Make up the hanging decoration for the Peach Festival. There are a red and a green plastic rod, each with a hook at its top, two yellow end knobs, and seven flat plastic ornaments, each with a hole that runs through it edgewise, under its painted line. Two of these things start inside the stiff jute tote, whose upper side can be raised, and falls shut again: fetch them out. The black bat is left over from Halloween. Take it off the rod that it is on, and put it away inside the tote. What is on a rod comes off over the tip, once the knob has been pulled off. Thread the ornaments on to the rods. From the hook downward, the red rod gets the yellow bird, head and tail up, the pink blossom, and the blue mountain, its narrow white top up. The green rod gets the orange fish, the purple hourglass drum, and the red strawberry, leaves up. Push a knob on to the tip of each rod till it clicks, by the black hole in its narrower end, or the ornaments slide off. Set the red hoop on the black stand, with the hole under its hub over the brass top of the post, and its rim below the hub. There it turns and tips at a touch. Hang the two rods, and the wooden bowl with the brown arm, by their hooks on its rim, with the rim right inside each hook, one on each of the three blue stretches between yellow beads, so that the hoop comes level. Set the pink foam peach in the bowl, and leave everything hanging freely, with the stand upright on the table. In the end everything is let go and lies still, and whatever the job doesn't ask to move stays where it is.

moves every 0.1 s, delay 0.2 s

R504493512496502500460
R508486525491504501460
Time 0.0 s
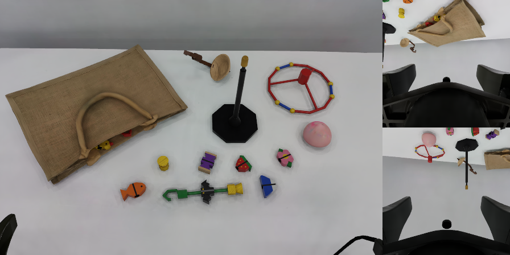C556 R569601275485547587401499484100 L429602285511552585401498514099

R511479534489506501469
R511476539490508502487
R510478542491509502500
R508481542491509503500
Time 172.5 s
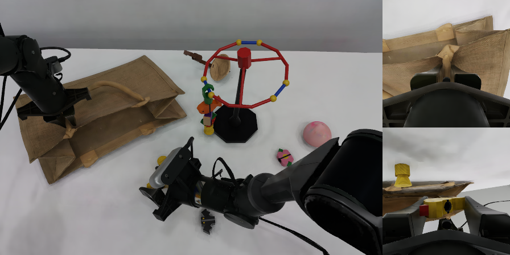C556 R477659321422549539449486415050 L431649353505600507405507469011

R539502481497496498490
R538502482497495498490
R539503482497495497490
R539504481497494497490
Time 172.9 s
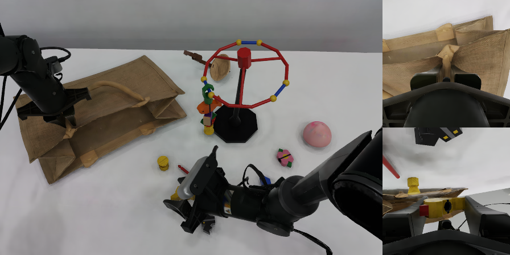C556 R489659314422553533452484414050 L431649353505600507405507469011

R538505481497494497490
R538507481498493496490
R538508481499492496490
R539509482499491496490
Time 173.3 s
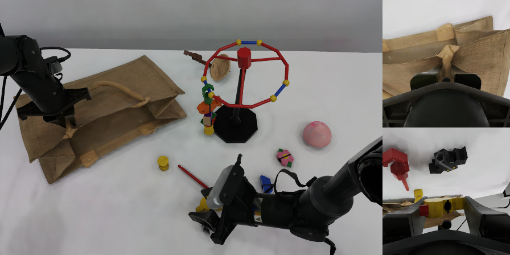C556 R502661308422556527456480413050 L431649353505600507405507469011

R536511485501490497490
R531512488501490498490
R526513490501491498490
R521511490501492498490
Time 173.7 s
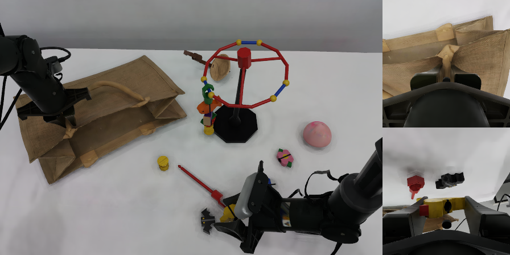C556 R515664303422559519463481409050 L431649353505600507405507469011

R515509491500494499490
R509510492500496499490
R506511494
R504511495
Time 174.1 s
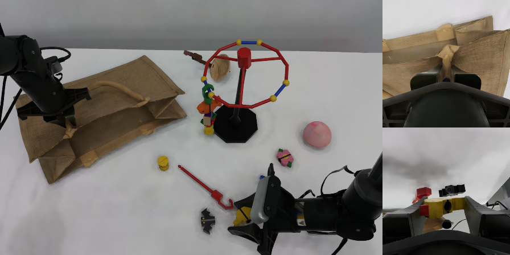C556 R520666302421560515469483407050 L431649353505600507405507469011

R504511497
R503511499
R503510501
R503509502501500500490
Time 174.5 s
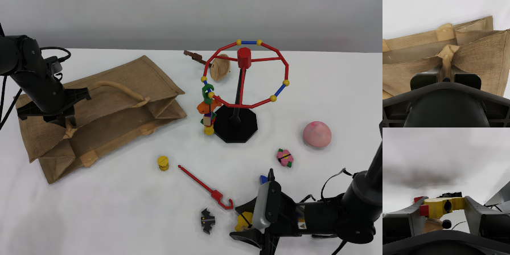C556 R521670300421560513471482406050 L431649353505600507405507469011

R503506502
R502504503
R502502503
R502502503
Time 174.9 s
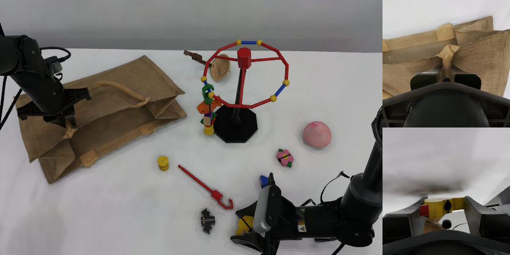C556 R522672299421560512472482406050 L431649353505600507405507469011

R502502503
R502502503
R502501502
hold
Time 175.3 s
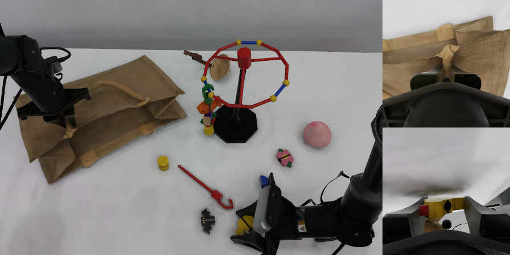C556 R522672299421560512472482406050 L431649353505600507405507469011

hold
R500500500500500500516
R500500500500500500516
R500500500500500500513
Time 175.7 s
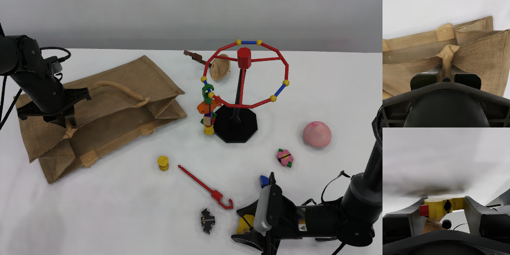C556 R522673300421560513471483406051 L431649353505600507405507469011

hold
hold
hold
R502485499501497499500
